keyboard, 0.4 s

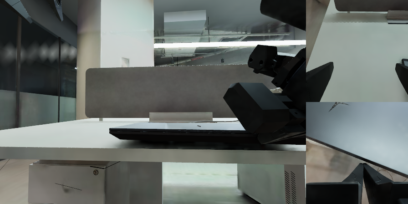R 176 47 257, -15 69 71, 97 -2 22, 0. L -290 -243 426, 8 63 77, 100 -1 -9, 86. Camera 77, 0 -4 100, 100 1 0

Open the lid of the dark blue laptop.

R> w1
